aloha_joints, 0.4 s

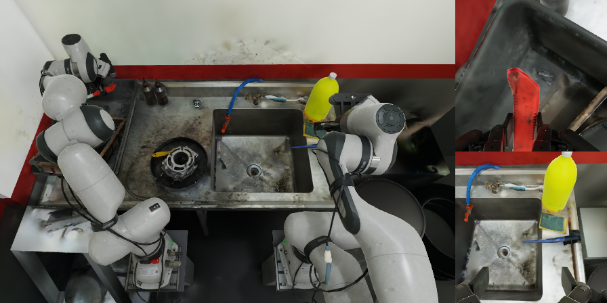R joints -2 -65 -10 -162 -6 127 -7, 349 -363 706, 51 0 -86, 0 -100 0, 89. L joints 37 45 -20 -74 18 126 72, 720 616 470, 14 7 -99, -84 -52 -16, 32. Camera -185 11 1518, 47 -1 -88, 0 -100 1
[0.652, 0.792, -0.346, -1.291, 0.318, 2.193, 1.259, 0.36, -0.032, -1.139, -0.179, -2.831, -0.105, 2.222, -0.122, 1.00]

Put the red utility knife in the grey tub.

[0.660, 1.055, -0.307, -1.077, 0.352, 2.289, 1.424, 0.00, -0.032, -1.139, -0.179, -2.831, -0.105, 2.222, -0.122, 1.00]
